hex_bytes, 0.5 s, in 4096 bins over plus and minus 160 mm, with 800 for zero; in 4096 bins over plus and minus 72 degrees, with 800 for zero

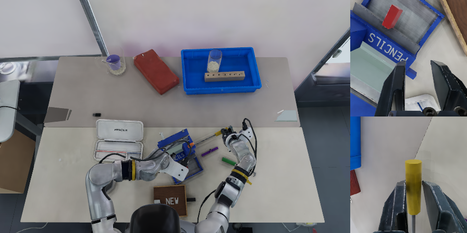R 207 992 383, -19 71 68, 32 70 -64, 16. L -22 933 216, 20 98 10, -49 18 -85, 26. Camera 1039, 0 91 42, 100 0 0

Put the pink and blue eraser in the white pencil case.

800800800800800800FFF5D288D81E8ED99A4CDB07
